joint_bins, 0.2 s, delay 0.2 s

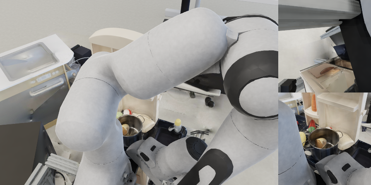R joints -81 50 -8 -146 -145 199 -61, 54 -99 -40, 6 52 -85, 30 80 52, 77. Camera -337 -205 732, 69 21 -70, 29 -96 0

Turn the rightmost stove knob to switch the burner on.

129 130 127 132 128 130 128 255
